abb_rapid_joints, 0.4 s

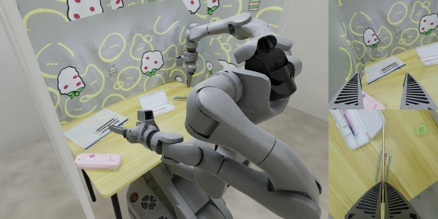R joints 22 -44 -126 -70 43 -50 62, 578 -368 108, -1 0 -100, 82 -57 -1, 5. L joints 154 -18 -3 -168 27 19 -28, 370 254 204, 94 -2 -34, -12 -95 -28, 119. Camera -276 568 765, 63 -53 -56, -64 -77 0
T_ROB_R: MoveAbsJ [22.5,-43.9,-125.6,-69.5,42.6,-50.4,62.3], vmax, fine, tool0;
T_ROB_R: g_MoveTo 5.0;
T_ROB_L: MoveAbsJ [153.5,-18.0,-3.1,-168.4,27.3,19.2,-28.1], vmax, fine, tool0;
T_ROB_L: g_MoveTo 119.3;

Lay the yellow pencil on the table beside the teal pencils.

T_ROB_R: MoveAbsJ [13.8,-46.7,-124.2,-60.6,45.3,-47.3,57.3], vmax, fine, tool0;
T_ROB_R: g_MoveTo 0.9;
